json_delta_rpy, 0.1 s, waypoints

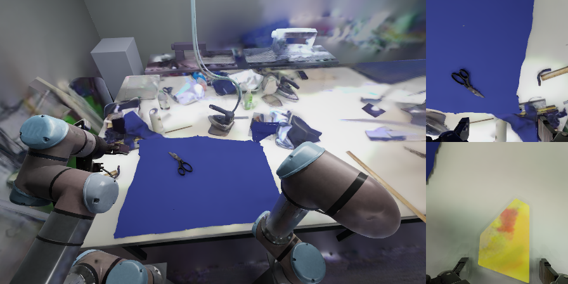R 306 -505 6, 0 0 -100, 35 -94 0, 88. L 372 358 425, 51 -3 -86, 3 100 -1, 87. Camera -103 14 969, 67 -4 -74, -8 -100 -2

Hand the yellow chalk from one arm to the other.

{"right": {"position": {"x": 0.1, "y": -0.1, "z": 0.2}, "rotation": {"roll": 0.2, "pitch": -0.2, "yaw": 0.5}, "grip": 0.78}}
